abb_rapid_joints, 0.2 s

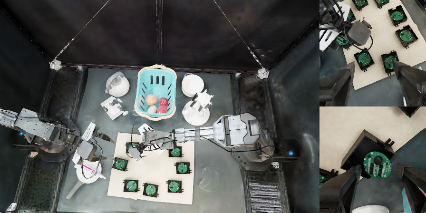R joints 2 33 -7 -12 68 -35, 25 2 30, 17 -5 -98, 74 66 9, 54. L joints -14 -40 54 5 32 10, -57 179 198, -14 -69 -71, -91 37 -18, 57. Camera -149 -20 959, 34 1 -94, 4 -100 1
T_ROB_R: MoveAbsJ [1.8,32.8,-6.7,-11.7,67.6,-34.7], vmax, fine, tool0;
T_ROB_R: g_MoveTo 53.7;
T_ROB_L: MoveAbsJ [-13.8,-39.9,54.5,5.1,31.7,10.4], vmax, fine, tool0;
T_ROB_L: g_MoveTo 56.9;

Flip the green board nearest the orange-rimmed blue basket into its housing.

T_ROB_R: MoveAbsJ [1.8,33.4,-6.2,-11.8,66.5,-33.8], vmax, fine, tool0;
T_ROB_L: g_MoveTo 57.0;
